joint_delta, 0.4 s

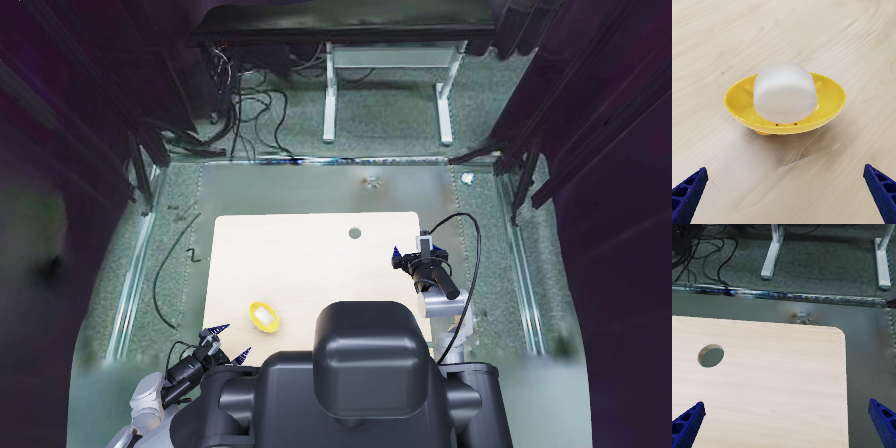R joints 3 -8 1 -121 -14 56 -94, 437 -219 228, 81 13 -57, 13 -99 -4, 103. L joints 24 52 -16 -71 -24 -50 49, 182 347 102, 61 -60 -51, -70 -71 0, 103. Camera 36 11 1365, 39 1 -92, -2 -100 -2

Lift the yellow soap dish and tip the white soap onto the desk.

L422440474612488466524500
